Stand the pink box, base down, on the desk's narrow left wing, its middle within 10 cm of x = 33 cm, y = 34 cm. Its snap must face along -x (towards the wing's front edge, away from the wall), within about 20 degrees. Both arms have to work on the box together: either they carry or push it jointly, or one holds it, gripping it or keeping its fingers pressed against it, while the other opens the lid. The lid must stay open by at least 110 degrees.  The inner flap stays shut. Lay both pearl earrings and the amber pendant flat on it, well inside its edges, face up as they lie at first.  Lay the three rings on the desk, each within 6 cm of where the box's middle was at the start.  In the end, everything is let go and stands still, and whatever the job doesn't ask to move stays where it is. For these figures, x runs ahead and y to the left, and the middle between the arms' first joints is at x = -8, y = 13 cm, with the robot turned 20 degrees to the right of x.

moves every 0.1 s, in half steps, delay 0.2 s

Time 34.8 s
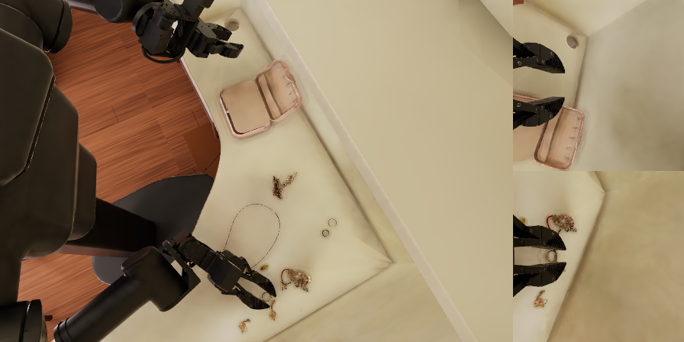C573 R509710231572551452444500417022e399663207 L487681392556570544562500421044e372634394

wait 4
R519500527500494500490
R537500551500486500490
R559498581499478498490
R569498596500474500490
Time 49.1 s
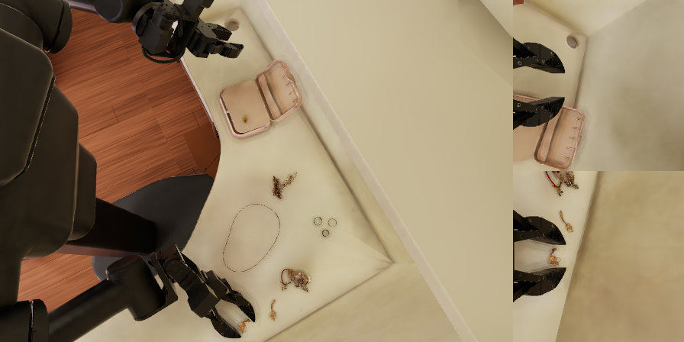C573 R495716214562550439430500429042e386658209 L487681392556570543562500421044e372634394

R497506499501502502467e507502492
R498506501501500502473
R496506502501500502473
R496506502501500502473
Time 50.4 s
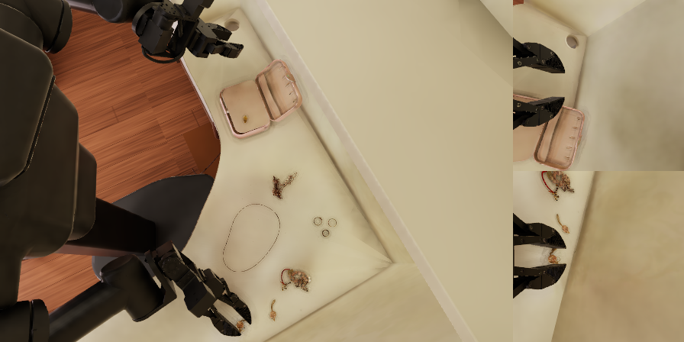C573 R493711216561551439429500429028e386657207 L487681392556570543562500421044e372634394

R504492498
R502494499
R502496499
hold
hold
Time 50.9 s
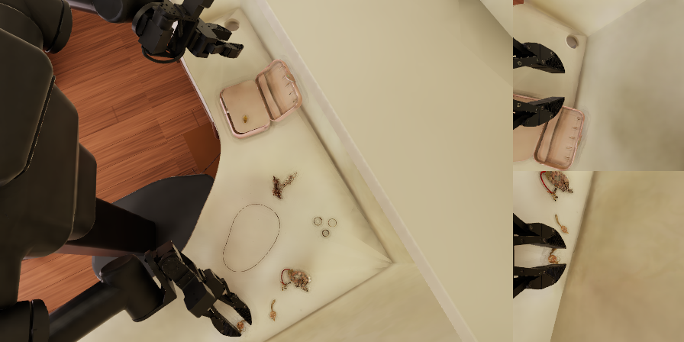C573 R494710216561550439429500429028e386657206 L487681392556570543562500421044e372634394

hold
R501496541499482498490
R501494583500464500490
R495498617501450502490
R493496629500446500490e493488481
R492498636499444503490e500492485
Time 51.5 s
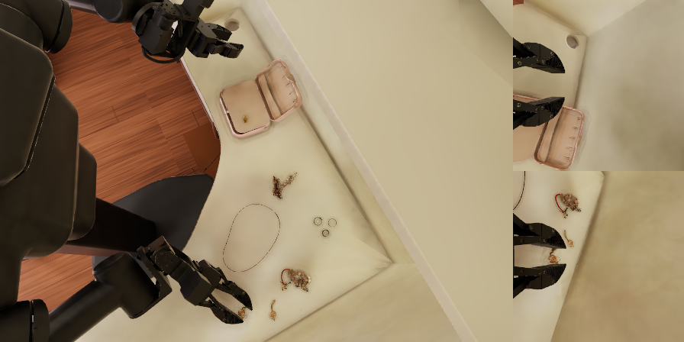C573 R495708229573549453446501416028e386656204 L487681392556570543562500421044e372634394

R491498638499442503490
R496492640500442500490
R496492640500442500490
R496490640502442499490
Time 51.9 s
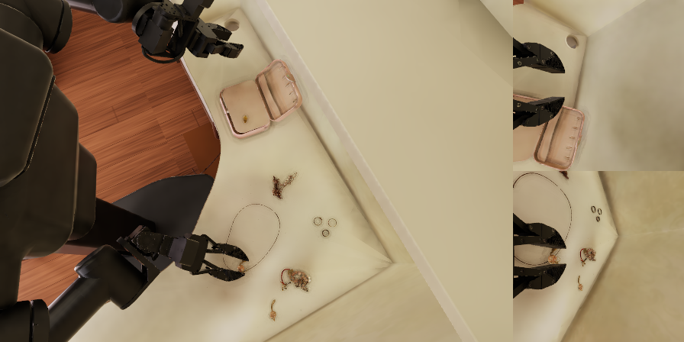C573 R493708257585550486484499401028e388656200 L487681392556570543562500421044e372634394

R497490638502442499490
R498490640500442500490e549522506
R500488639500442500490e555526514
R499486637502444499490
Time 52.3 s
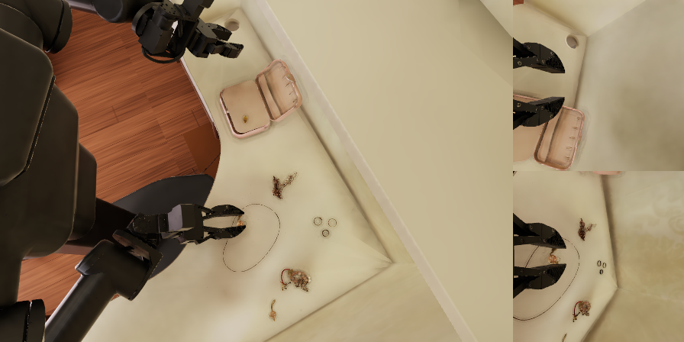C573 R492707286583551522526500403028e398659198 L487681392556570543562500421044e372634394

R502486638501442497490
R500488639499442498490
R502488638499442498490
R502486638501442497490
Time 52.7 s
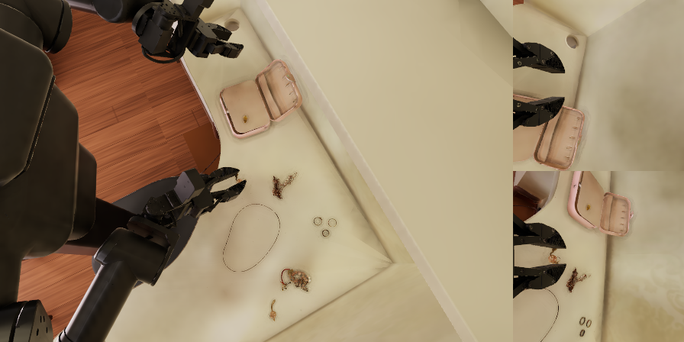C573 R490705314567551554563500422028e413664203 L487681392556570543562500421044e372634394

R504488637501444497490e607512565
R504490637499444498490e612504576
R504490637499444498490
R504490633499444498490
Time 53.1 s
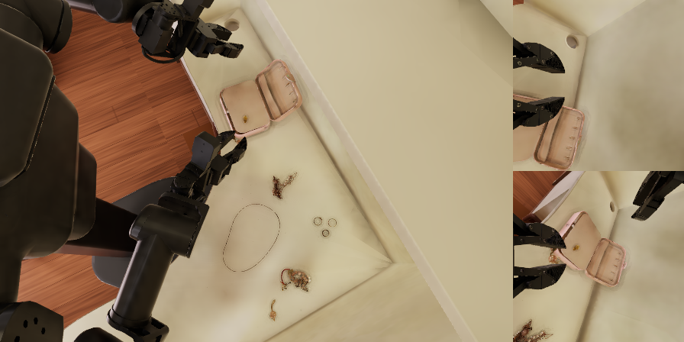C573 R489703342538550577589501455028e435666214 L487681392556570543562500421044e372634394

R503490631501446497490
R506504599500462496490
R509522566498476496490
R502536532496488500490
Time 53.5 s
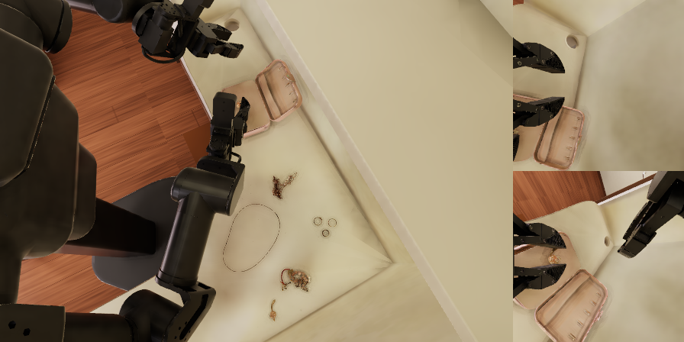C573 R489701367510549587599500489028e454662230 L487681392556570543562500421044e372634394

R502532514e518488516
R498520505500500500514e516490501
R500508500500500500513
R501504497500500500511
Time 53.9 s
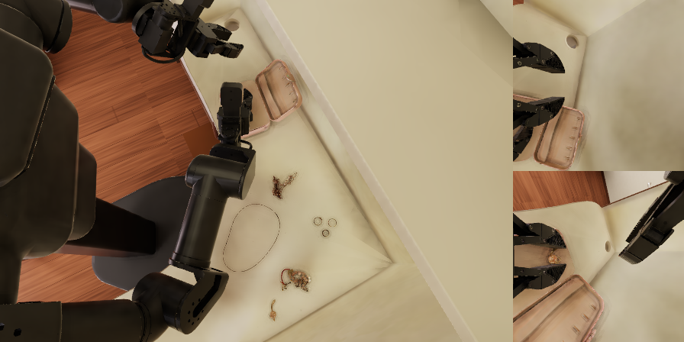C573 R488707372505550587600500494028e459660236 L487681392556570543562500421044e372634394

R502502499500500500505
hold
hold
hold
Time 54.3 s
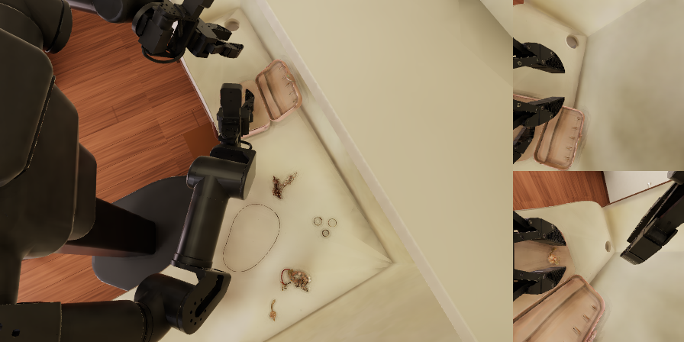C573 R489707371505550587600500494039e459659234 L487681392556570543562500421044e372634394

hold
R500476485500502500496
R500452467500506500500
R511460424500526500500
R516484391500546500500
R509506366501554502500
R503504364503556503500
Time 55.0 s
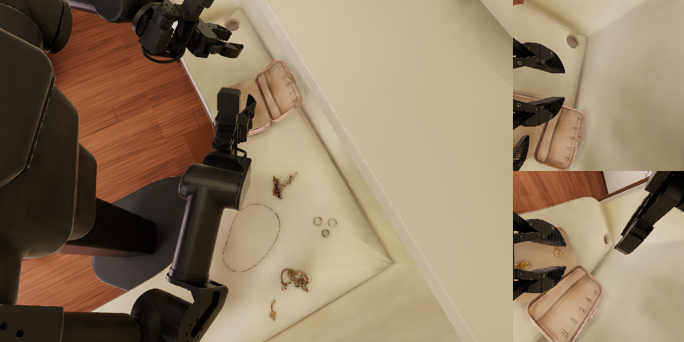C573 R492702357522551583597498476036e453662224 L487681392556570543562500421044e372634394

R508508360502558504500
R506508361502558504500
R509506362502558504500
R508508360502558504500
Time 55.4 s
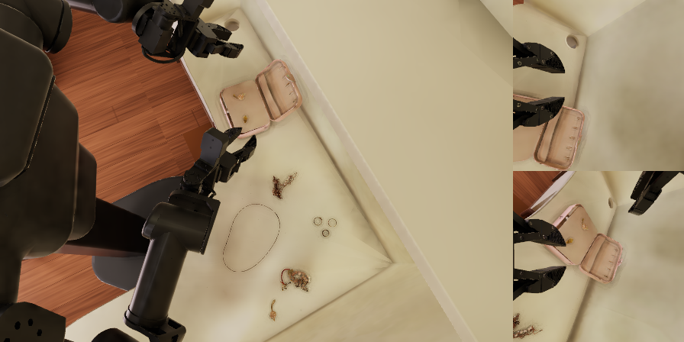C573 R496702329554549568579499438036e433665208 L487681392556570543562500421044e372634394

R510508359501558502500
R510512359501558502500
R510510359501558502500
R512510358499558503500e406480501
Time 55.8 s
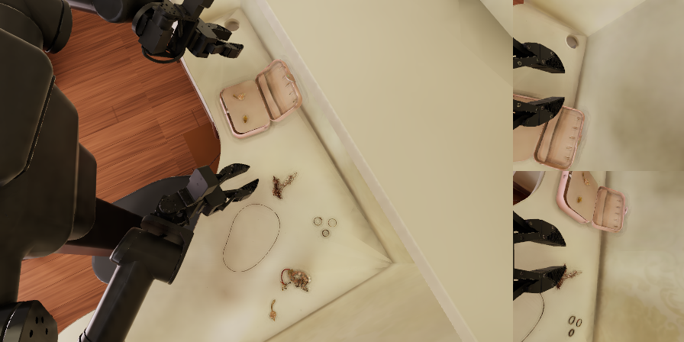C573 R499703301577549540547499412036e413663200 L487681392556570543562500421044e372634394

R512510358499560503500e412482514
R511510356502562504500
R512510358501560502500
R513510357501560502500
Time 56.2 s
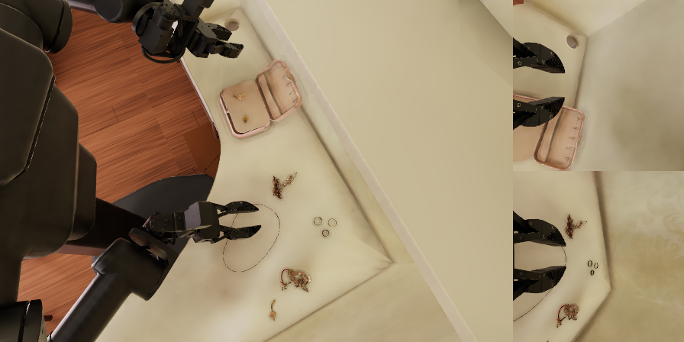C573 R502704272587550505506500400036e398660200 L487681392556570543562500421044e372634394

R513510357501560502500
R513510355500560500500
R512510360500558500500
R512510364500556500500
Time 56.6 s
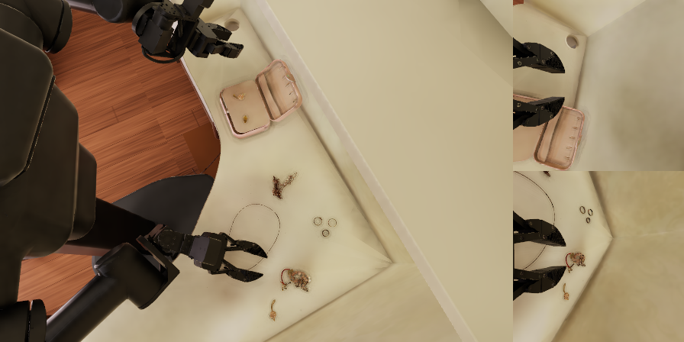C573 R506705243581550469464500407036e391660206 L487681392556570543562500421044e372634394

R518520399500538500500
R524532432500522500500e532514498
R514524467498510501500e525508488
R509504487
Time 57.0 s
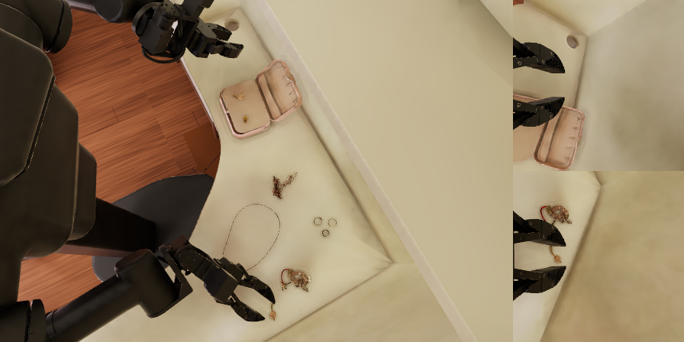C573 R508710223569551448440501420036e392662211 L487681392556570543562500421044e372634394

hold
hold
hold
hold
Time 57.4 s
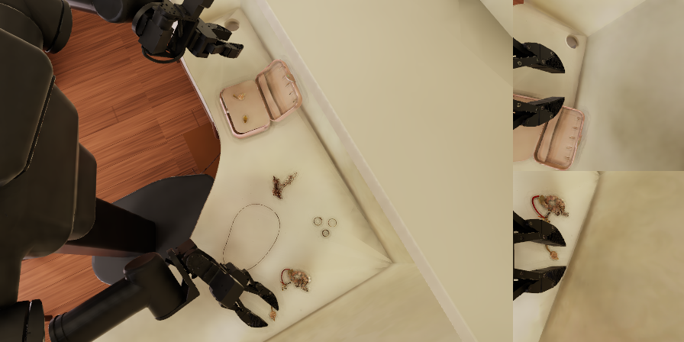C573 R509711222568550447438500421036e395663210 L487681392556570543562500421044e372634394

R508514494500500500492
R517528490500500500492
R519530489500500500494
R516524491e526504484
R508514494e523502478
R505506497
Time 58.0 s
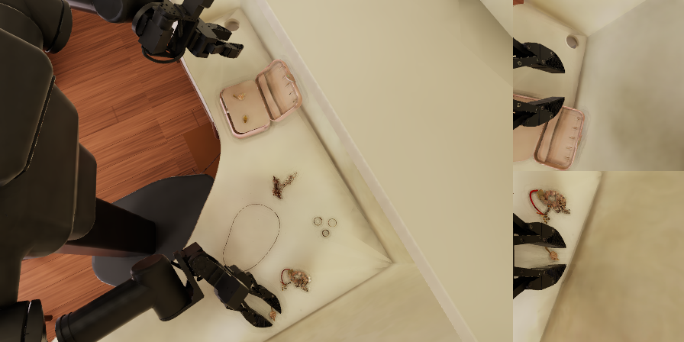C573 R512716220568550447438500421029e397663210 L487681392556570543562500421044e372634394

R500506500500500500471
R498506501500500500471
R497506499501500502479
R498506501501500502484
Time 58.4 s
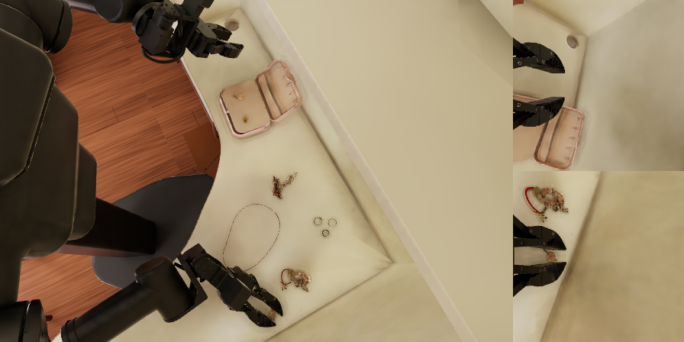C573 R513716219569549446438500421017e399664208 L487681392556570543562500421044e372634394

R498506501501500502484
R496506500501500502484
R497496499
R498486501
R493466503
R492448506
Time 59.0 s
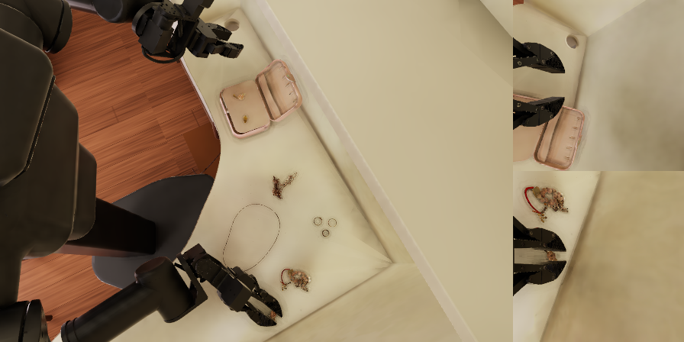C573 R513716220568551447439500421017e399663208 L487681392556570543562500421044e372634394

R496460506
R501482502
R500494500
R502494499
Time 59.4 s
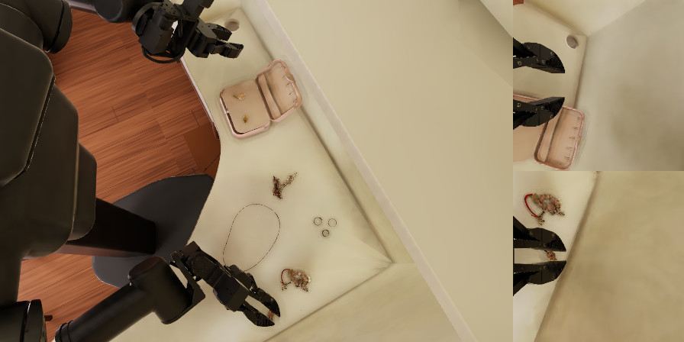C573 R512710220568550447438500421017e398663207 L487681392556570543562500421044e372634394

R502494499
R502494499
R502494499
R502496499
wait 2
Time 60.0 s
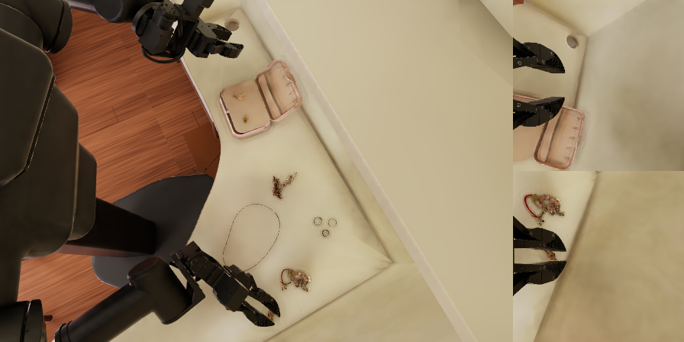C573 R512709220568550447438500421017e398662206 L487681392556570543562500421044e372634394

hold
R496498539500486500490
R493496580500472500490
R486496619501460502490
R486494632500454500490
R485494639500452500490
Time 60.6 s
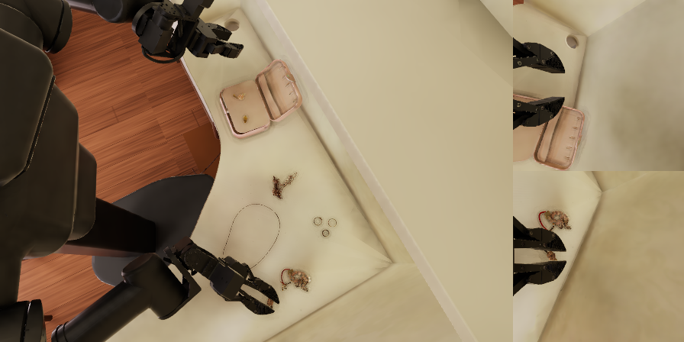C573 R511708234576550458452500412017e398662205 L487681392556570543562500421044e372634394

R484494642501450502490
R486490645501450502490
R487488643502450499490e521510508
R487488643501450497490e525512515
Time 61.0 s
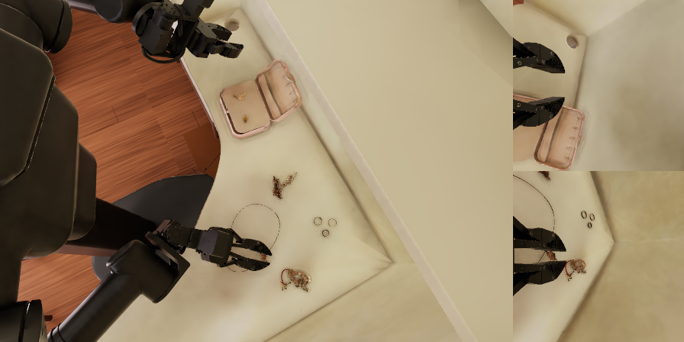C573 R507708262585551487485499401017e401662203 L487681392556570543562500421044e372634394

R486492641500452500490
R487490643500452500490
R487488643502452499490
R487488643502452499490
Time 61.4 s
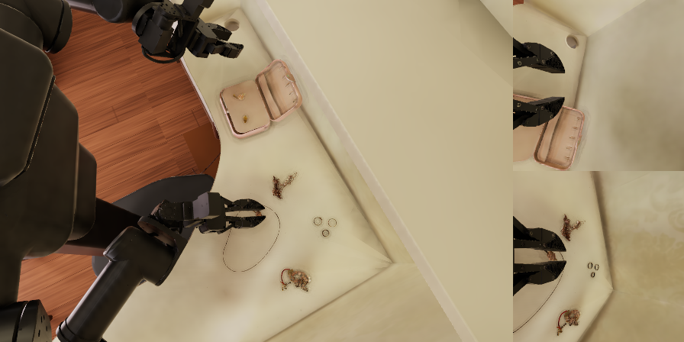C573 R504706290585550517520499402017e408665206 L487681392556570543562500421044e372634394

R488488642500452500490
R488488642500452500490
R488486642501452497490
R488488642501452497490
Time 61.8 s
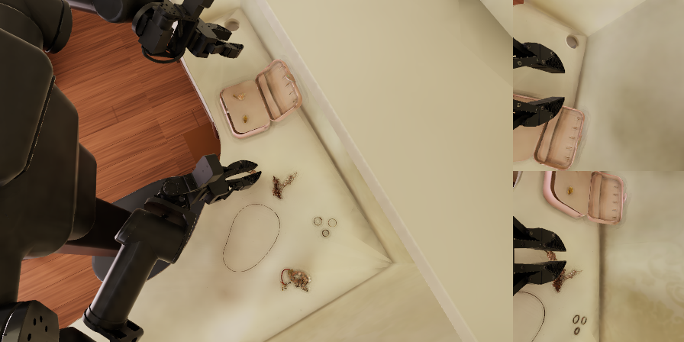C573 R501704319573551545552500415017e421668213 L487681392556570543562500421044e372634394

R488488640499452498490
R489488635499454498490
R490488630499454498490
R495504599499466498490
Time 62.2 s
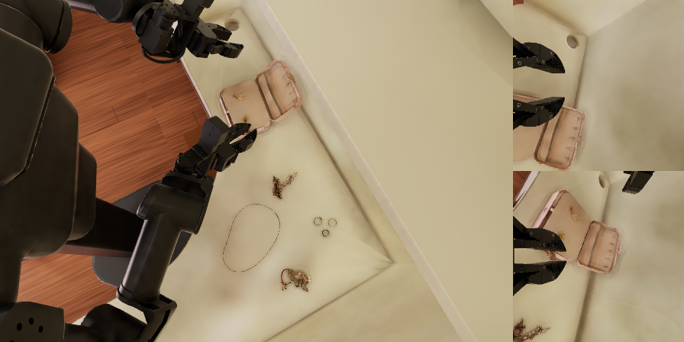C573 R497703347554550568578500437016e436668223 L487681392556570543562500421044e372634394

R503518569499480498490
R502532534498492501490
R502530514e523492507
R500518504500498500514e522492496
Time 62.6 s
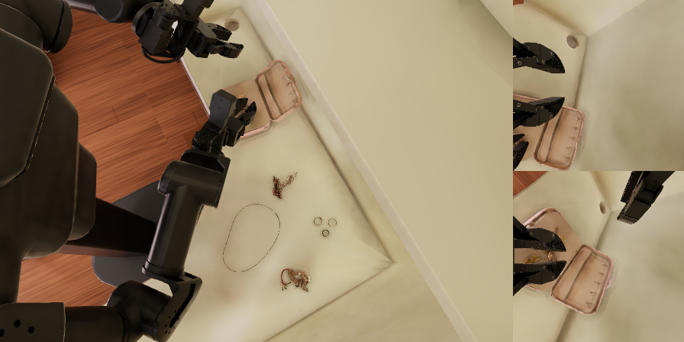C573 R497705362542550576587500451016e446666232 L487681392556570543562500421044e372634394

R502506499499498498513
R502500499500500500511
R500500500500500500505
hold
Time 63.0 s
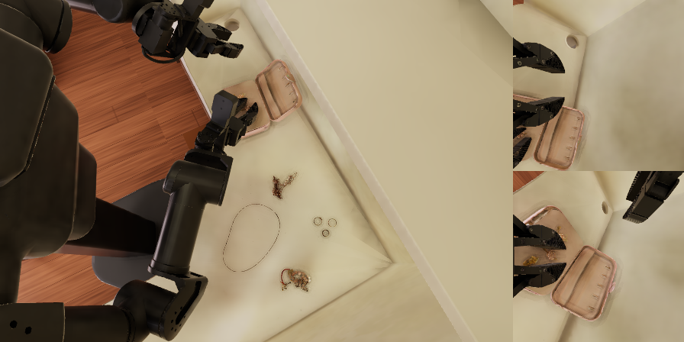C573 R497707362542550576587500452027e448665233 L487681392556570543562500421044e372634394

hold
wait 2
R497478493
R494456483500502500500
R503450459500520500500
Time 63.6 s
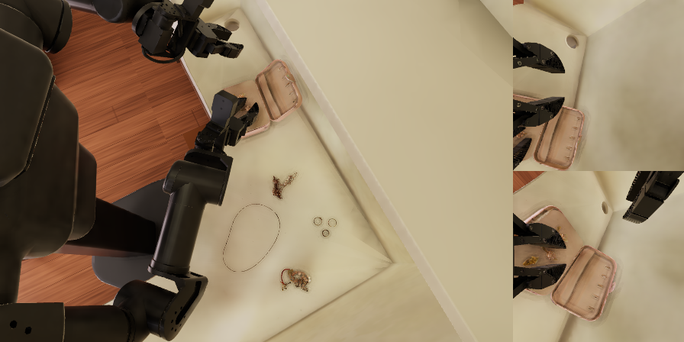C573 R496707362542550576587500452028e447665232 L487681392556570543562500421044e372634394

R511460438500536500500
R505478429501544502500
R510482425503546503500e444514484
R509486423502548504500e448512489
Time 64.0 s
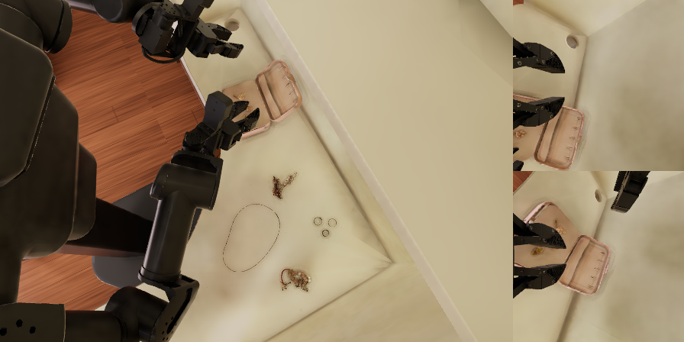C573 R499698350558550564575498433028e441667229 L487681392556570543562500421044e372634394

R513484423501548502500
R507484435501542502500
R507486439503540501500
R505492467503522501500
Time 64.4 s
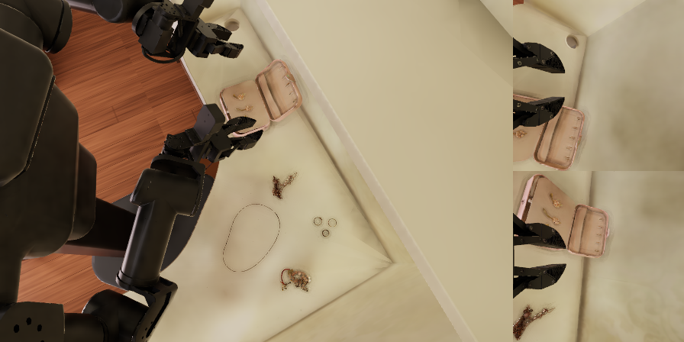C573 R502695335576550541548499412028e431669228 L487681392556570543562500421044e372634394

R497500493502506504500e500500500
Re510500498
hold
hold
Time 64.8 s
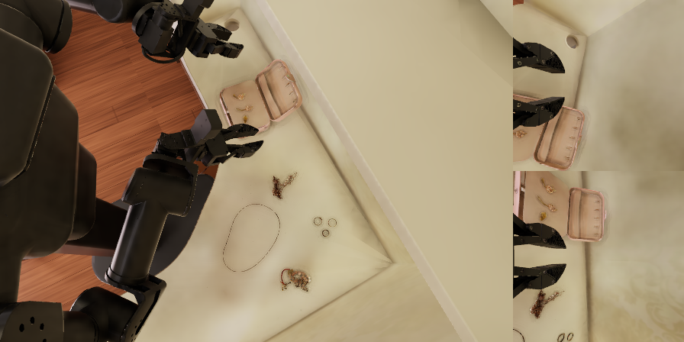C573 R503694330580550534539500408028e427670229 L487681392556570543562500421044e372634394

hold
hold
hold
hold
